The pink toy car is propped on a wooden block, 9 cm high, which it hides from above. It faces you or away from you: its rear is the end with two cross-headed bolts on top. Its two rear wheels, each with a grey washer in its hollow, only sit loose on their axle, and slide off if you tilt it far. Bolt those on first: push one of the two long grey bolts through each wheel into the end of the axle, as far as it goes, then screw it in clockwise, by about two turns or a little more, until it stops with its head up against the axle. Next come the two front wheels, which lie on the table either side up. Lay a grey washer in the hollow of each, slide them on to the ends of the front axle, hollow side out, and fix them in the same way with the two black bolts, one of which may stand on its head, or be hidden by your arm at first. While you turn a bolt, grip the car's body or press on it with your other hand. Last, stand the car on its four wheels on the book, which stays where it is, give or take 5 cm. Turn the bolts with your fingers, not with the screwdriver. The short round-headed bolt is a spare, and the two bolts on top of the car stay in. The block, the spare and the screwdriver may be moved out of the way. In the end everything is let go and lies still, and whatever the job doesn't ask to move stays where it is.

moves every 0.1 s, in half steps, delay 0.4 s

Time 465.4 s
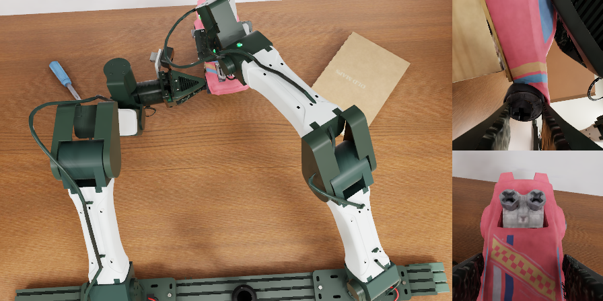C571 R495686386488570571598499518079 L485696359598502520507403475034

R497526495 L499504498
R497526495 L499504498
R497526495
R497526495
R497526495
R497526495
R497526495
R497526495 L500504500503500501500
R497526495 L500504500503500501481
R497526495 L500504500503500501481
R497526495 L500504500503500501491
R497526495
R497526495 L500504500547500510500
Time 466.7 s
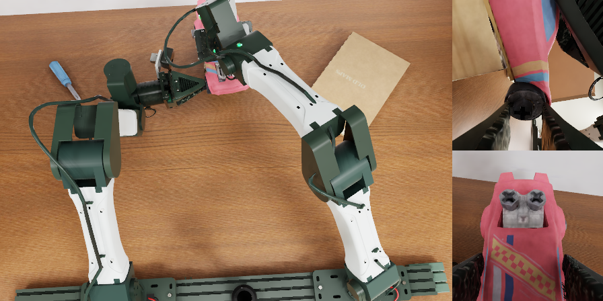C571 R495686386488570571598499518079 L485697359598502520507403476029

R497526495 L500502500592502519500
R497526495 L500502500626502526500
R497526495 L499502498646504529500
R497526495 L500502500654504531500
R497526495 L500502500660504533500
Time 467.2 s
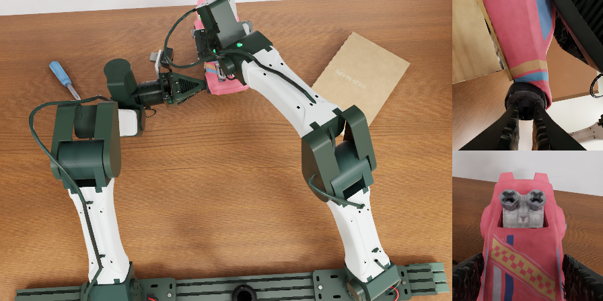C571 R495686386488570571598499518079 L485697359598502520509406466018

R497526495 L500502500661504532500
R497526495 L500502500662504533500
R497526495 L500502500662504533507
R497526495 L500500500670504534500
R497526495 L499498503675504535500
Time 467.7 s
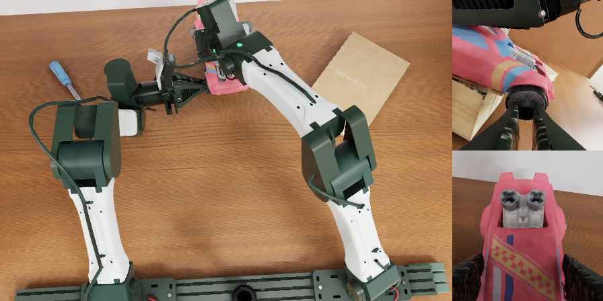C571 R495686386488570571598499518079 L485697358598502519519477404019

R497526495 L499498503678504536500
R497526495 L501496502635502526500
R497526495 L500496500588504516500
R497526495 L501496497543504507515
R497526495 L501496497523502503516
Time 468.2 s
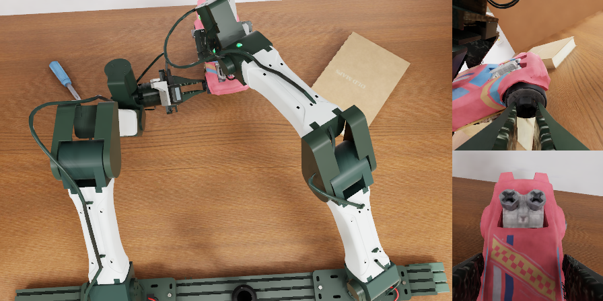C571 R495686386488569571598499518079 L485698359598503520514557419021

R497526495 L493496500511500503509
R497526495 L485498502
R497526495 L480496505503498501500
R497526495 L474488508506496499500
R497526495 L480488505
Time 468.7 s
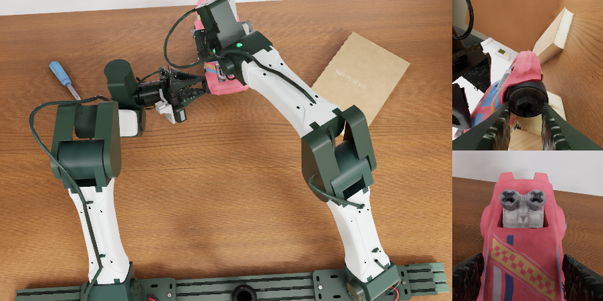C571 R495686386488569571598499518079 L485698359598503521507589454034

R495526496 L488492503459498489500
R495526496 L495498499415500480500
R497526495 L496496498385498472500
R497526495 L497494499371498468500
R497526495 L497492499363498466500
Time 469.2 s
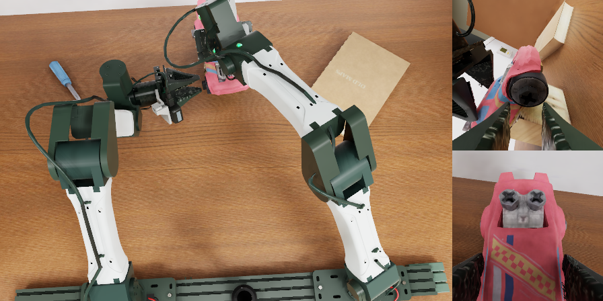C571 R495686386488569571598499518079 L482698360597503523507590457034

R497526495 L496492500358498466500
R497526495 L496492500357498465500
R497526495 L496490500357498465500
R497526495 L496490500357498465500
R497526495 L496492500355498466500
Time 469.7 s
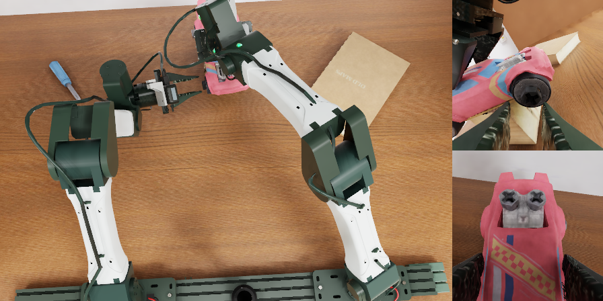C571 R495686386488569571598499518079 L482699360597504523519542412034

R495526496 L496492500357498465500
R497526495 L496490500357496465500
R495526496 L502490499395500475500
R497526495 L507492496433502483500
R495526496 L511492496467504491500
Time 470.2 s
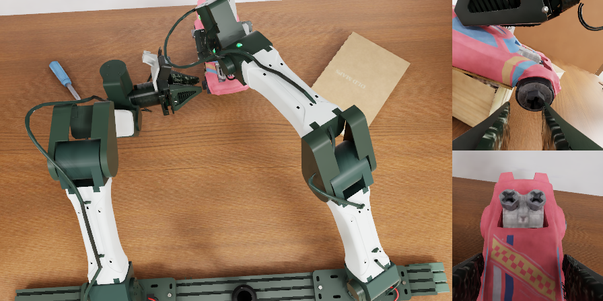C571 R495686386488569571598499518079 L482699360597503523522458412034

R497526495 L515490494484504496500
R497526495 L517492493491506496500
R497526495 L517492493495506499500
R497526495 L513494495495506499500
R497526495 L510492497
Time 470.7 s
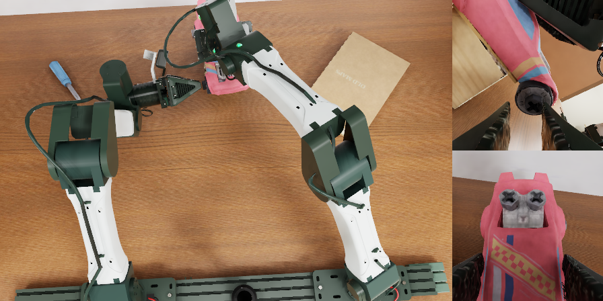C571 R495686386488569571598499518079 L482698360597503523515418444034

R497526495 L508490498
R497526495 L508490498
R495526496 L508490498
R497526495 L508490498
R497526495 L504490500
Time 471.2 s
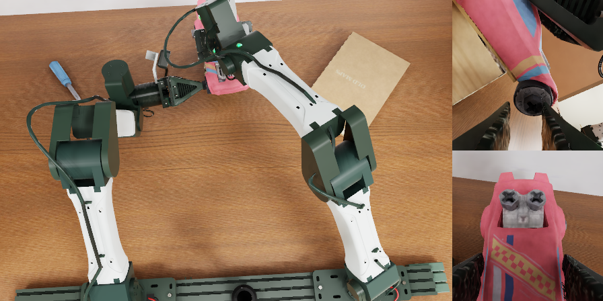C571 R495686386488569571598499518079 L483699359598503522514416447034

R495526496 L501490502
R497526495 L499490503
R495526496 L499490503
R497526495 L500490504
R497526495 L500490504
R495526496 L500490504
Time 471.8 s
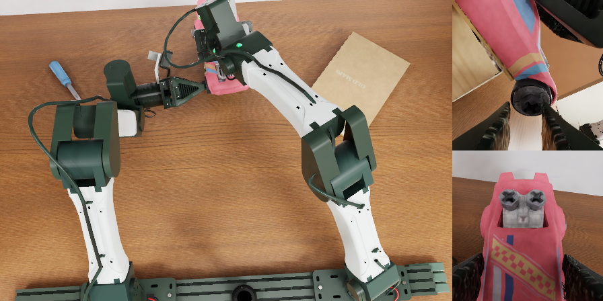C571 R495686386488569571598499518079 L484699359598503520513416447034

R497526495 L500492504
R497526495 L499492503
R497526495 L499494503
R497526495 L498494501
R497526495 L500494500
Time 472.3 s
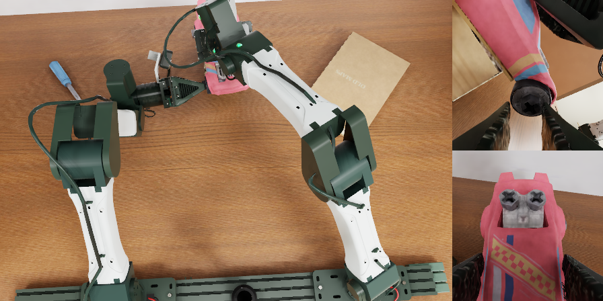C571 R495686386488569571598499518079 L484698359598503520513416448034

R497526495 L500496500
R495526496 L498496501
R495526496 L500496500
R497526495 L500496500
R497526495
R497526495
R497526495
R497526495
R497526495 L489502504500496500500
R497526495 L474500508500492500500
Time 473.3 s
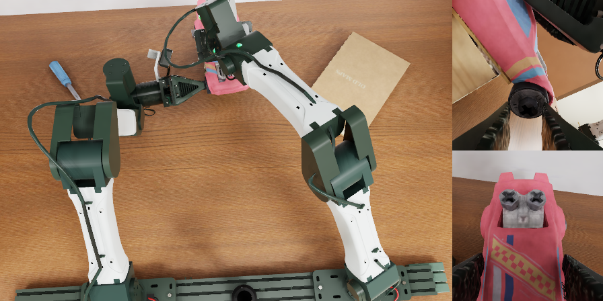C571 R495686386488569571598499518079 L484697359598502520513416447034

R497526495 L460502511500490500500
R497526495 L452502514499488498500
R497526495 L448502514500486500500
R497526495 L458506511495488499500
R495526496 L467506507495492499500
R497526495 L473504506497492499500
R497526495 L473502506498492501500
R497526495 L471500505498492501500
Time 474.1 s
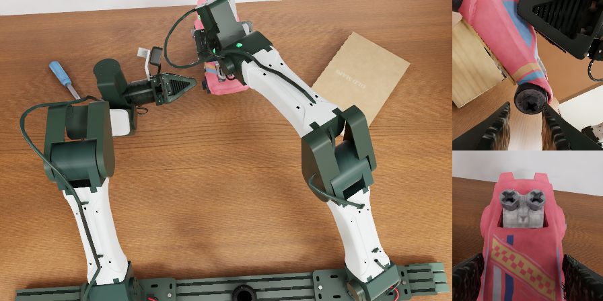C571 R495686386488569571598499518079 L478697361597502525516417446034

R497526495 L472498507501492502500
R497526495 L473498506503492501500
R497526495 L480500505503494501500
R497526495 L486504504
R497526495 L488504503
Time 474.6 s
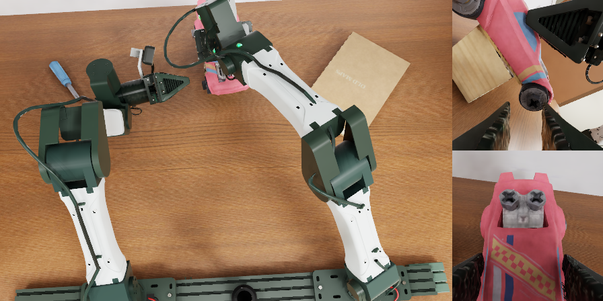C571 R495686386488569571598499518079 L475696362596502527517416448034

R497526495 L488504503
R497526495 L488504503
R497526495 L489504502
R497526495 L494504501
R495526496 L498504501
R497526495 L500504500
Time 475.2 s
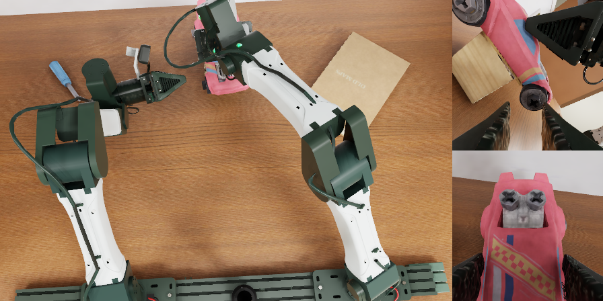C571 R495686386488569571598499518079 L473696362596502529518417447034

R497526495 L502504499
R497526495 L501504497
R497526495 L501504497
R497526495 L501506497
R497526495 L501506497
R497526495 L501504497
R497526495 L501506497
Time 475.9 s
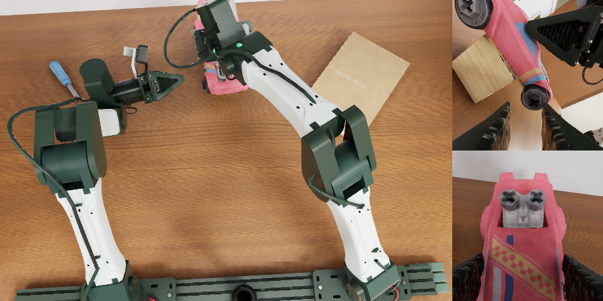C571 R495686386488569571598499518079 L472695363595502530518417447034

R497526495 L501504497
R497526495
R497526495
R497526495
R497526495
R498510497497500499500 L501480509502492503506
R499492498499498503500 L502456515504482507506
R499490498501500502508 L500426521510472513508
R499490498 L498402524517464518506
R499490498 L499420522517470518500
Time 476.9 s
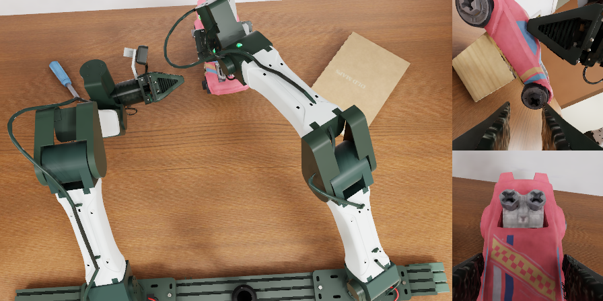C571 R495686386488569571598499518079 L472696362595502531519416449037

R499488498501500502514 L501430513515468522506
R499488498 L499440505510464525506
R497480502 L494434494512460532508
R498470508507500505493 L489426488517460537506
R498464508508500507500 L483436478517460541509
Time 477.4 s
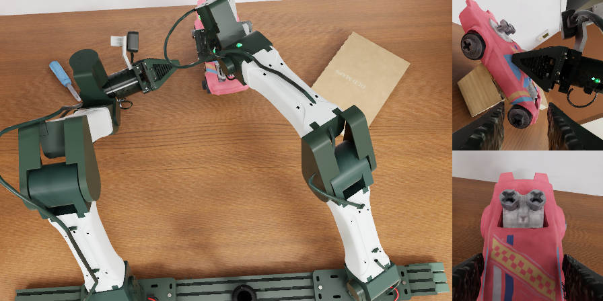C571 R496687385488570570598499518084 L470681365587509549535420451047

R498458508510500506500 L477452472512460544506
R497448506511500507514 L473468460508462546508
R497438506511500507500 L467472454509464548506
R499418505515500510500 L463480443506468550509
R499396505519502512500 L460488438504468551506
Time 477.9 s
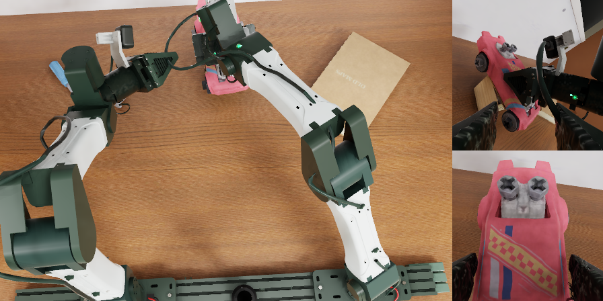C571 R496688384488572568598498518091 L468669360571522567559429461059

R500372504522502515500 L458494434501472550509
R501346502529502518500 L457502433501474550506
R501348506529502518500 L467504459500482537500
R502352511531504517500 L482506485501490522500
R503360512530504515500 L490510494499496514500
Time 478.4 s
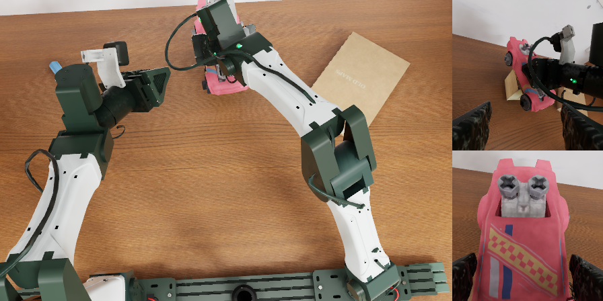C571 R496689384488573568598498519093 L462664347546539580583450476073

R500372528530506513500 L485518467494492522506
R497376543533506513500 L475518441490488531506
R497376548535506512500 L475508445495488531500
R494388561537506511487 L472506452497490532506
R492408567535506508487 L473516453495490531506
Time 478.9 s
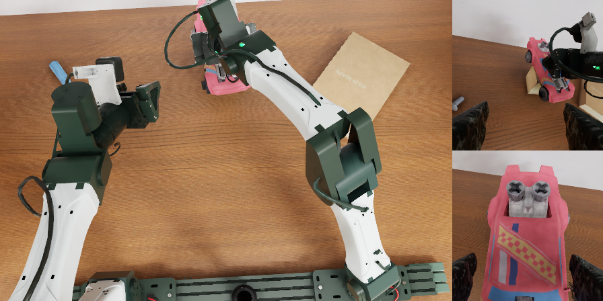C571 R495685382485572567598501521093 L456664339530546584593466485078

R495418567534506506493 L475522452492492530500
R499416563534508506500 L478514462494492526500
R505410553531508505500 L483512475495496519500
R506412547528508505491 L488514479494496517506
R510414545528508505491 L491516480494498513506
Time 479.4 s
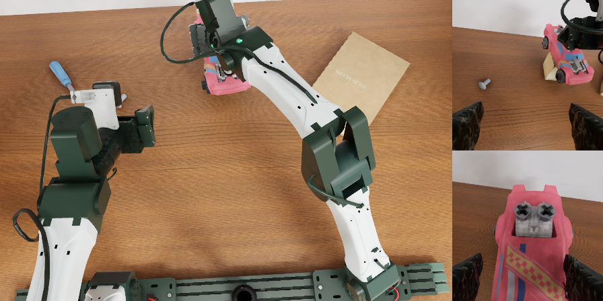C571 R492683387483568571598502522081 L451665327515553583598482494087

R512416544528508505495 L491514480494498513500
R511418542526508506500 L492512482495498512500
R511418542526508506500 L493512483494498510500
R512420541526508506500 L494514482493500511500
R512420541526508506500 L495514484493500511500
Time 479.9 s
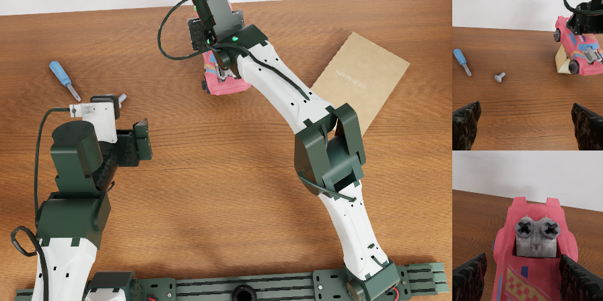C571 R490683393482564575598501522073 L448666321506556583600493498093

R514418536524508505500 L498512489495500507500
R514416531524508505500 L501512495496502505500
R514416529524508505500 L502512496495502503500
R514414529522508506500 L505510497495502503500
R514416529522508506500 L505510497
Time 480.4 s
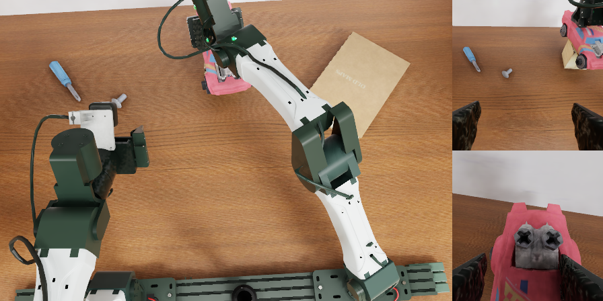C571 R490684395482562576598501522073 L446667318501557582600498500093

R514414529522510506500 L505510497
R514420524521508504500 L503508501
R512434516516506504500 L503506501
R508458507510504501500 L503504501
R504466502506502503500
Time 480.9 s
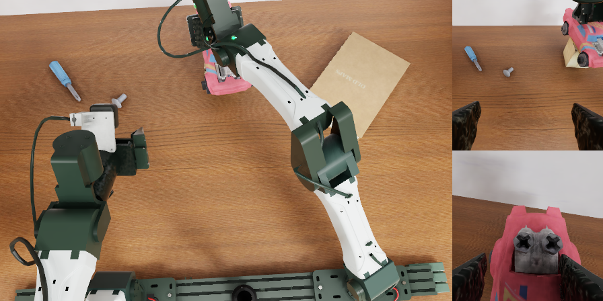C571 R490683396482561577598501522073 L446668318500557582600499500093

R500466500506500503500
R499472498
R499474498
R500478496
R500484496
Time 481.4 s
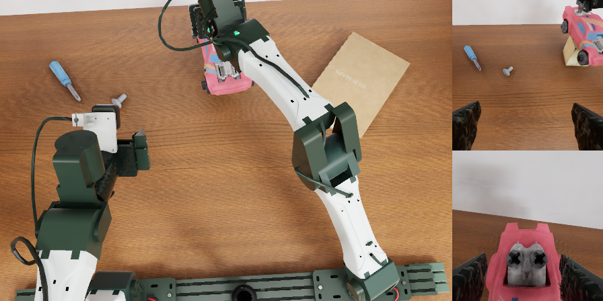C571 R491677399485556582598500518073 L446668317500558582600500500093

R501492497
R499502498
R499514498
R499516498
R499514498
